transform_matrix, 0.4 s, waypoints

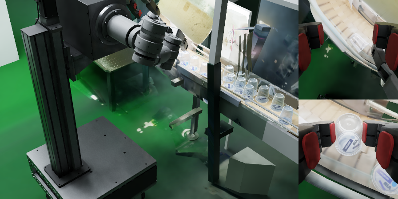R 726 86 45, 67 23 -71, 33 -94 1, 69. L 638 268 218, 58 4 -81, 32 -93 19, 106. Base. Head 0 41. Camera -693 -1310 1121, 52 61 -59, 76 -65 0
right matrix: 0.669 0.330 0.667 0.726 0.239 -0.944 0.228 0.086 0.704 0.007 -0.710 0.045; gripper: 0.069
left matrix: 0.748 0.321 0.581 0.638 0.371 -0.928 0.036 0.268 0.551 0.188 -0.813 0.218; gripper: 0.106
base: 0.000 0.000 0.000
head: 0.000 0.718

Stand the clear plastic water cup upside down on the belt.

right matrix: 0.673 0.330 0.662 0.705 0.239 -0.944 0.228 0.080 0.700 0.005 -0.714 0.063; gripper: 0.106
left matrix: 0.748 0.322 0.581 0.638 0.371 -0.928 0.038 0.268 0.551 0.187 -0.813 0.218
head: 0.000 0.717
